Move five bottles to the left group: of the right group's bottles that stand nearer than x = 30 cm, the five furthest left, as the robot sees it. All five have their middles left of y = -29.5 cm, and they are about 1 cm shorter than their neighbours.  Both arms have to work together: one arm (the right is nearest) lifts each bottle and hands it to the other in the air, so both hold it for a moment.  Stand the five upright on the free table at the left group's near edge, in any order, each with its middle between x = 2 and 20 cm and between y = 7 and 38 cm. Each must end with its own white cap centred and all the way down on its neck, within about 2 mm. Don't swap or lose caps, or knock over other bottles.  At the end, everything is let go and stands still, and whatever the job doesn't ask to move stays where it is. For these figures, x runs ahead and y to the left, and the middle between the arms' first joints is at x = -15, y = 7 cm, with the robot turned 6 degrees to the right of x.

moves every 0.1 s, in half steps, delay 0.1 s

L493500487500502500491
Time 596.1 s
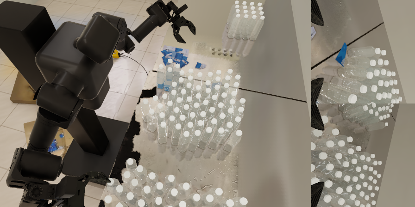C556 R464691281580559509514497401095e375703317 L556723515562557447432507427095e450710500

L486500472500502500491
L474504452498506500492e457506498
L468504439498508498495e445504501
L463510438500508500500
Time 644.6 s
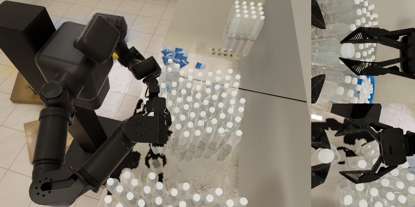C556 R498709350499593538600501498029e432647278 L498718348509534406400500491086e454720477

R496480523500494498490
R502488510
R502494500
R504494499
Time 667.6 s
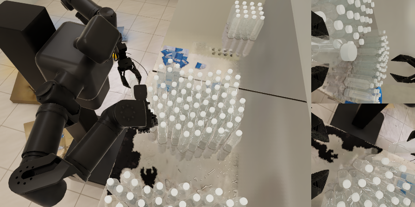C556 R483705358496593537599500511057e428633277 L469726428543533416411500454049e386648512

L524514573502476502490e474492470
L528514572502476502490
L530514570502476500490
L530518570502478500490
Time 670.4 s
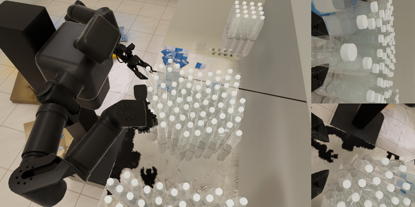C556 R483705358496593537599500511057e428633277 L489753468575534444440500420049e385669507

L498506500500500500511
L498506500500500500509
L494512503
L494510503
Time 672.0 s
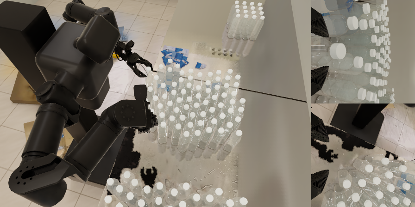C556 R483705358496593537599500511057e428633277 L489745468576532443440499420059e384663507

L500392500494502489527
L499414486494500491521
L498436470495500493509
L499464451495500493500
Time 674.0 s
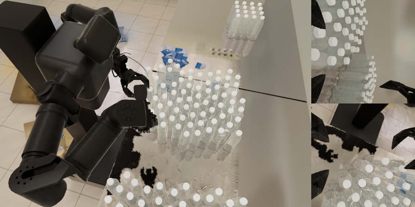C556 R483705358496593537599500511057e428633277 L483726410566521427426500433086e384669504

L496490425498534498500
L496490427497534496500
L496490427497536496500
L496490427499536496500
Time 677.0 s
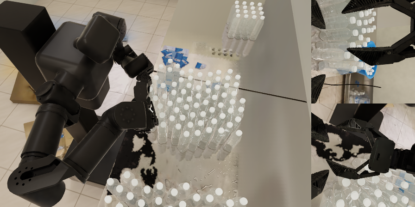C556 R484705358497592539599498512057e426634277 L475718353485534407401500516086e445719482

R519506464511496496500e455528490
R512516447511494496500e445532490
R503526432507494495500e437532492
R490536416504494497500e432532495
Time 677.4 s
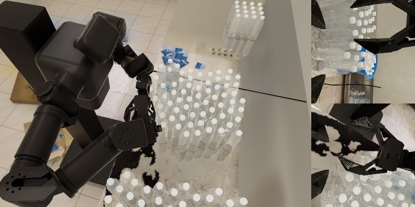C556 R488706350499589545598492518057e417640275 L475718353485534407401500516086e445719482

R472544408500490498500e431532499
R456556399496490501500e427528504
R439562398493490505500e432524507
R430562402491492508500e436520508
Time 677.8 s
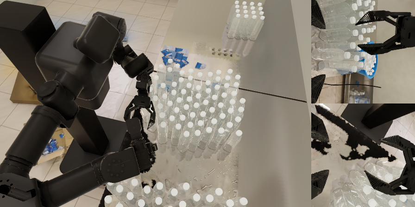C556 R481715331496590543596491528057e403645275 L475718353485534407401500516086e445719482

R426558413489492508500e443518511
R431548428491492508500e453516511
R445534448493494507500e465510509
R465520468497496505500e479506506
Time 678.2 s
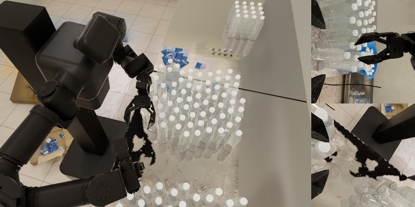C556 R467726314488592536594498535057e393649277 L475718353485534407401500516086e445719482

R486508489e490502502
R495504497
hold
hold
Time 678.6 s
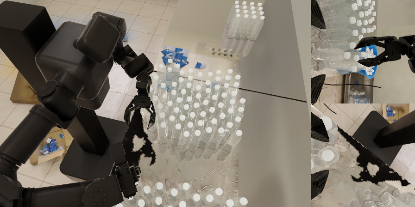C556 R465728312486593535593500536057e391649277 L475718353485534407401500516086e445719482

hold
R498506500500500500483
R498510500500500500483
R498520500500500500487
R500528500500500500494
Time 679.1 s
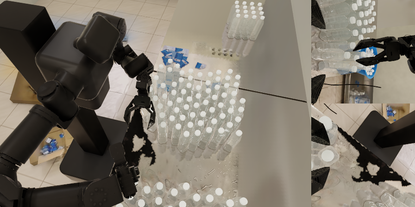C556 R464729312487593535593500536044e391649277 L475718353485534407401500516086e445719482

R498530500
R498530500
R498530500
R496530501
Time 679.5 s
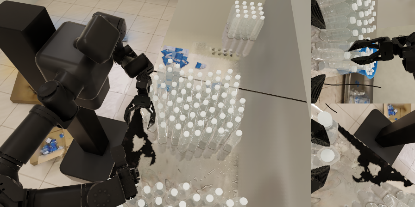C556 R465735312487593535593499536040e393649277 L475718353485534407401500516086e445719482

R496530501
R498530500
R498520502
R498510502
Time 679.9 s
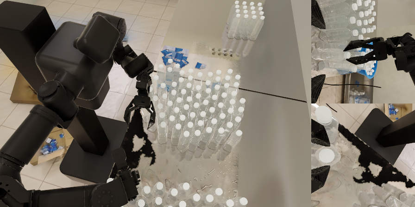C556 R464741312487593535593500536040e395649277 L475718353485534407401500516086e445719482

hold
R500502500500500500460
R500500500500500500460
R500498500500500500470
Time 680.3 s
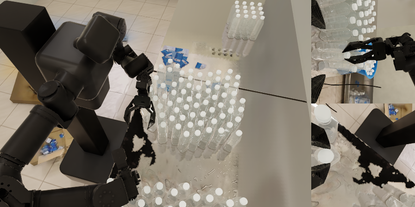C556 R464741312487593535593500536031e395649276 L475718353485534407401500516086e445719482

R500496500500500500470
R500492500500500500470
R500490500
R503478506
R506468511
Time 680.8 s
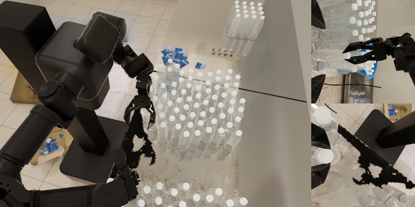C556 R464740312486593535593501536030e395649277 L475718353485534407401500516086e445719482

R512458530
R515450546500502498490
R519446566
R522446573500502498490
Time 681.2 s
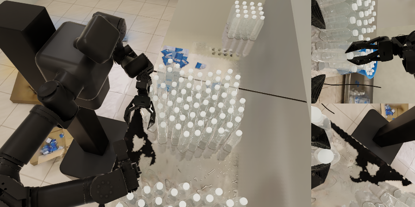C556 R465733318486593535594501534029e395649277 L475718353485534407401500516086e445719482

R521444577502502498490
R519444578
R521446577499500496490
R521446577499502496490
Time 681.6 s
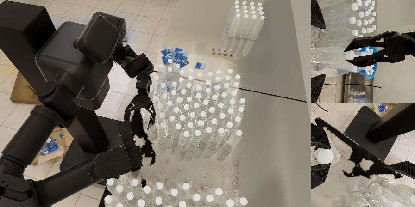C556 R469723333487592536595501531029e400647276 L475718353485534407401500516086e445719482

R521446577
R521446577499500496490
R520448573
R520450570497498496490
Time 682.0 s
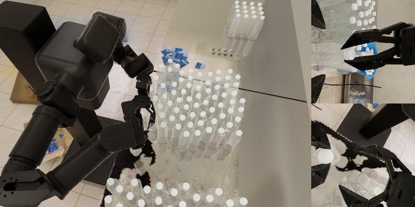C556 R473713349488592537596501528029e412642275 L475718353485534407401500516086e445719482

R517460554
R512468542
R509482523
R505492507
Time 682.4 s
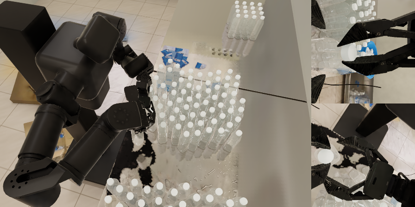C556 R475706359489593536596501528029e423636276 L475718353485534407401500516086e445719482

R502496502
R502496500
R502496502
R502496502
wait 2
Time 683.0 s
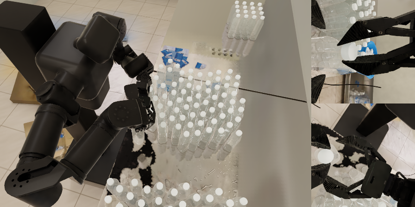C556 R475706359489593536596500528029e425635277 L475718353485534407401500516086e445719482

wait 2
L500500500500500500460
L500500500500500500460
L500500500500500500460
L500500500500500500460
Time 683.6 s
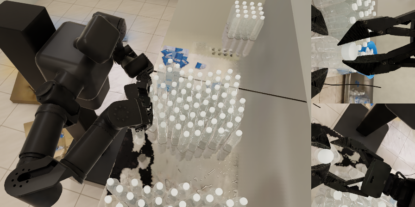C556 R476706359490593536596500528029e424635277 L475718353485534407401500516058e445719482

L500500500500500500460
L500498500500500500460
L500496500500500500460
L500496500500500500460
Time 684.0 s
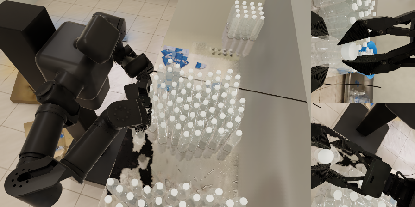C556 R476705360490593536596500528029e424635277 L475718354485534407401500516050e445719482

L500496498
L500496498
R498500498500502502530 L500496498
R498500498500502502530 L500496498
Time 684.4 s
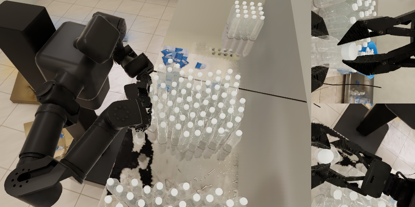C556 R476705360490593536596500528030e424635277 L475718354485535407401499515050e445720482

R500500500500500500526 L500496498
R502500498500500500512 L498494498
L498496498
L498496498
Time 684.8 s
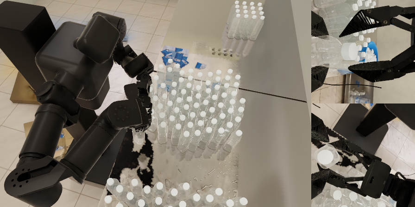C556 R475705360489593536596500528057e424635277 L475718354485535407401499515050e445719482

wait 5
L497506517
L492514534
L488528555
L482530565
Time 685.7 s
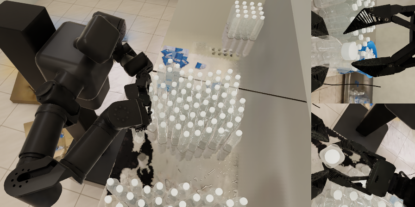C556 R476705359489593536596500528057e424635277 L474718357485533407401501516050e442718487

L479530569
L475530570
L473528570
L473526572
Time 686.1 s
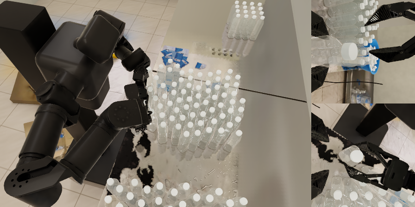C556 R475705359489593536596500528057e424635277 L470722370486533407401501516050e432710501

L476524574
L478522574
L478520574504496501490
L480518575504492501490
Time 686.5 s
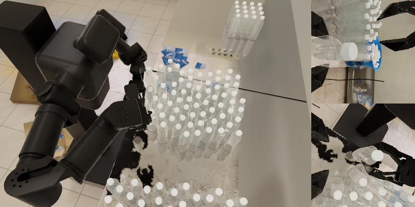C556 R475705359489593536596500528057e424635277 L465725384486533407401501515050e421697513

L484514576503480504490e410408528
L488514576503470504490e390398511
L490512573503464506490
L493512571503464506490
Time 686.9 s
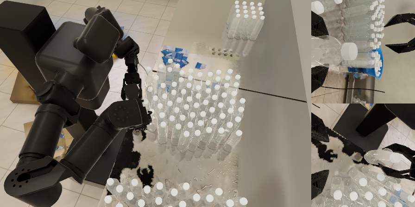C556 R475705359489593536596500528057e424635277 L464726398502533406400502499050e404679517

L497512566503464506490
L498516564503462504490
L500516561503462504490
L501516559503462506490
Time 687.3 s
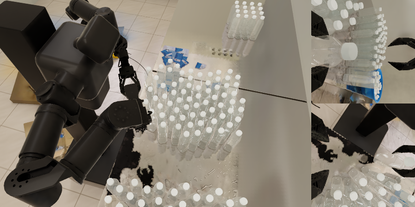C556 R475705359489593536596500528057e424635277 L465726410527533410404502472050e387662511

L507516558503464504490
L507516556501464504490
L508516553501462504490
L510516551501462504490e489468484
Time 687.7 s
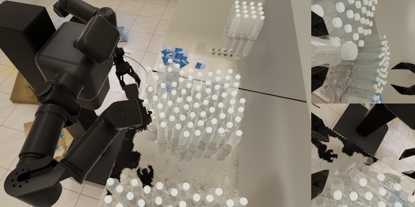C556 R475705359489593536596500528057e424635277 L468728422551533420415501447050e378652503

L514518550500464502490e500478500
L511520547501468504490
L518522549501466504490
L526524550500462502490e496508493
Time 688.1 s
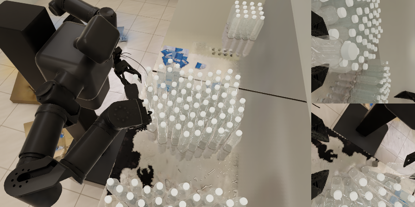C556 R475705359489593536596500528057e424635277 L473730432570534437433501426050e376648499

L532532547500464500490e505526507
L532536537498468500490
L532542528498474500490
L529546521500478500490e512554510
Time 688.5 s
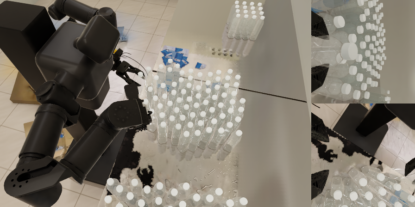C556 R475705359489593536596500528057e424635277 L480737442584534457455500411050e375653496

L520538510500488500490e527542535
L507528496
L504526499
L502528500e521522524
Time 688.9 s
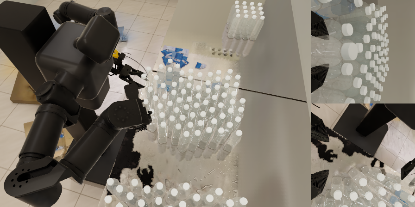C556 R475705359489593536596500528057e424635277 L484743445587534465462500407050e377661499

L500526498e524522528
L497526496
L498526498
L498524498
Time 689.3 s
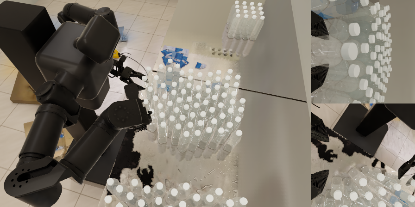C556 R475705359489593536596500528057e424635277 L484748445587534464462500407050e380666502

L500514498e513510514
L498512498e515508515
L498514498
L498516498
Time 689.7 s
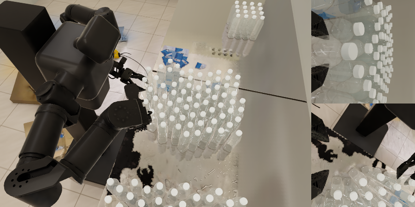C556 R475705359489593536596500528057e424635277 L484751445587534464462500407050e382668503

L498510498
L498508498
L498512500
L498510500
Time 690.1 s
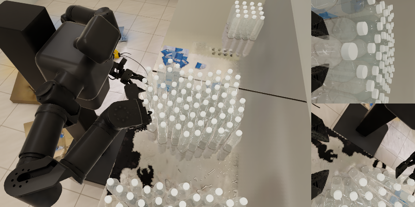C556 R475705359489593536596500528057e424635277 L485753445587534464462500407050e382670503

L498506498502502500514
L498506498502502500511e508502511
L496506499500502502509e508500511
L494510499
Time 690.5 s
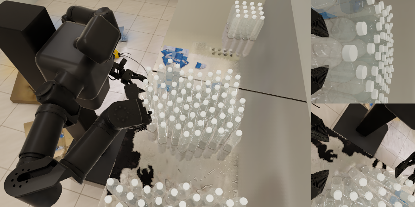C556 R475705359489593536596500528057e424635277 L485753445588533464462500407057e383671503

L492510500
L496506501
L496504501
L498504502
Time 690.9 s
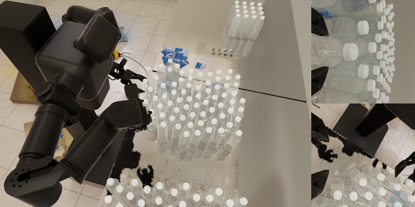C556 R475705359489593536596500528057e424635277 L485753444587534464462500408059e383670504

L498504502
hold
hold
hold
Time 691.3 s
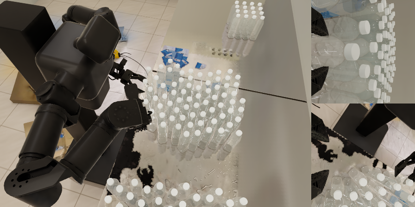C556 R475705359489593536596500528057e424635277 L484754445587534464461500408059e383670504

hold
L489490504
L478482511
L460468516
L447458523
L441456524
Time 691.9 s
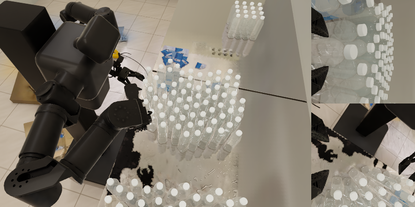C556 R475705359489593536596500528057e424635277 L479749447587534463461500408059e382664505

L440456524
L453466519
L465476517
L483488509
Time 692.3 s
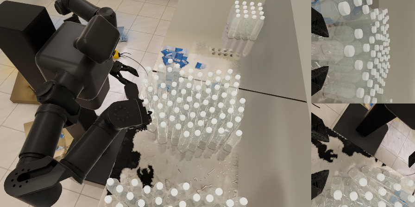C556 R475705359489593536596500528057e424635277 L468741451586534463461500408059e381652506

L493498505
hold
hold
hold
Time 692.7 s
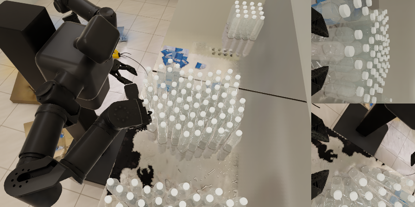C556 R475705359489593536596500528057e424635277 L467740452586534463461500408059e380650506

hold
hold
hold
hold
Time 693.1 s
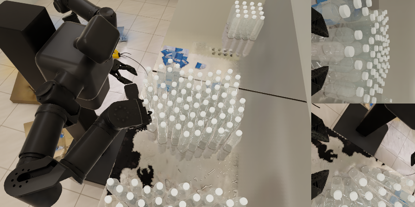C556 R475705359489593536596500528057e424635277 L467740452586534463461500408059e380650505

hold
hold
hold
hold
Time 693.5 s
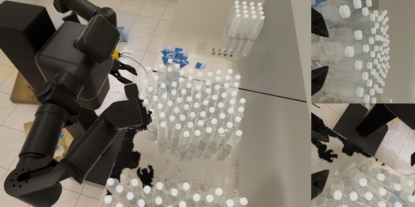C556 R475705359489593536596500528057e424635277 L467740452587534463461500408059e380650505

hold
